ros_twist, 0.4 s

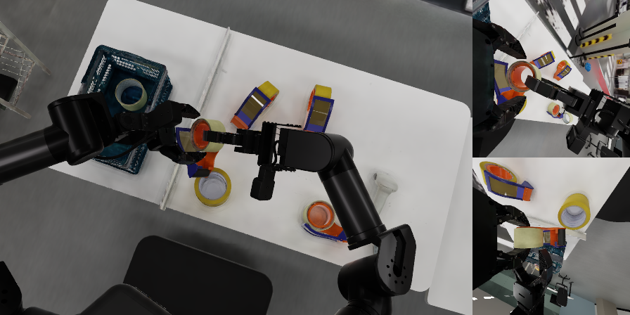R 473 39 207, 5 74 -67, -31 65 69, 54. L 465 68 208, 31 -66 -69, -89 -46 4, 95. Camera 235 -78 1293, 18 4 -98, 30 -96 1

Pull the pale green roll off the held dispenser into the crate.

right_twist: {linear: {x: 0.000, y: 0.000, z: 0.000}, angular: {x: 0.00, y: 0.00, z: 0.00}}
right_gripper: {position: 0.014}
left_twist: {linear: {x: 0.011, y: -0.023, z: -0.027}, angular: {x: 0.01, y: 0.02, z: 0.00}}
left_gripper: {position: 0.055}
